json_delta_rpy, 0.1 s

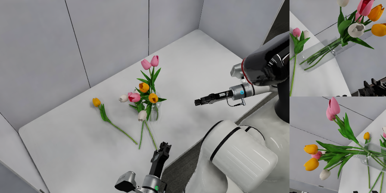R 278 -64 190, 47 85 -24, 22 -38 -90, 27. L 223 171 173, 57 -81 -10, -32 -34 89, 8. Camera -53 465 1021, 47 -36 -80, -61 -79 0

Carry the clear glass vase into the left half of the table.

{"right": {"position": {"x": 1.8, "y": 0.7, "z": -3.7}, "rotation": {"roll": 0.2, "pitch": 3.6, "yaw": -1.9}, "grip": 0.41}, "left": {"position": {"x": 3.6, "y": -1.1, "z": -8.3}, "rotation": {"roll": -0.5, "pitch": 2.7, "yaw": 1.2}, "grip": 0.00}}
